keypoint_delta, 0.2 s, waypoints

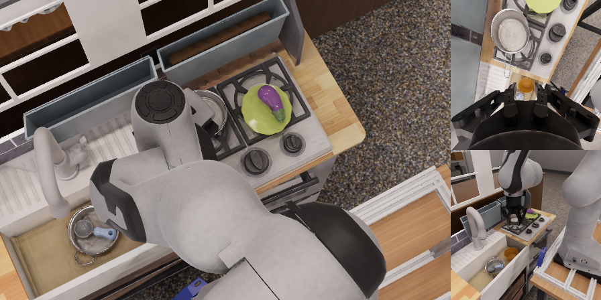R -104 1333 368, -4 100 -1, 72 3 -69, 42. Camera 1433, 0 96 29, 100 0 0

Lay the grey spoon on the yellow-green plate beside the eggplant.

R431539455516500509462498486
